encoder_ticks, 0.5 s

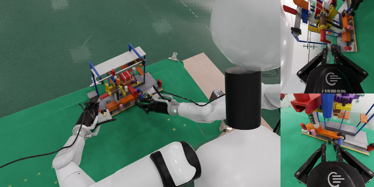R joints 62 -74 -96 73 -32 38 5, 529 50 70, 73 41 -55, 49 -87 0, 28. L joints -40 46 19 -51 46 43 84, 560 271 183, 78 -48 -41, -49 -6 -87, 16. Camera -133 351 1196, 52 -24 -82, -42 -91 0
2751,1202,955,2878,1688,2485,2106,28,1595,2570,2263,1466,2570,2543,2999,16

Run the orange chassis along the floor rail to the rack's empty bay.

2751,1154,970,2757,1651,2416,2152,28,1604,2561,2259,1456,2568,2544,2995,31
